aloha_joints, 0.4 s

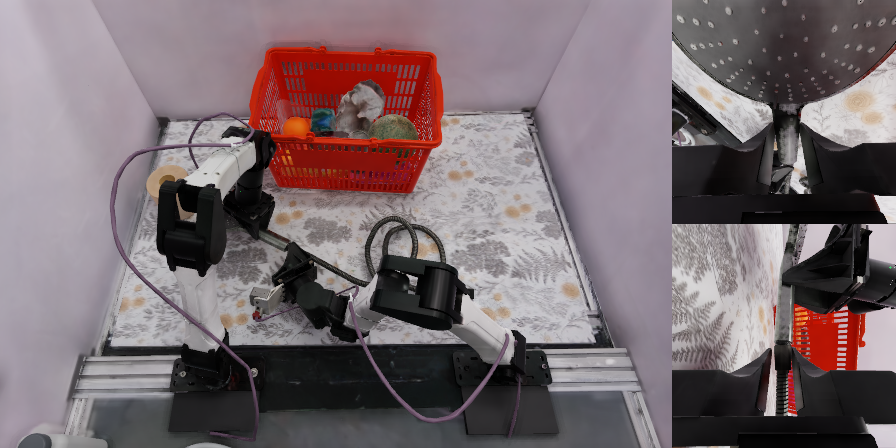R joints 75 132 59 65 39 -76, 265 148 72, 81 57 -11, 17 -6 98, 24. L joints -13 119 96 -81 -12 -74, 324 234 80, -17 25 -95, 83 -48 -28, 31. Camera -185 28 947, 51 1 -86, -1 -100 -3
[-0.226, 2.075, 1.683, -1.414, -0.209, -1.289, 0.35, 1.303, 2.297, 1.022, 1.134, 0.680, -1.331, 0.27]

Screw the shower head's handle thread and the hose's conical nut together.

[-0.217, 2.001, 1.615, -1.360, -0.171, -1.264, 0.00, 1.264, 2.113, 1.034, 0.789, 0.553, -0.894, 0.00]
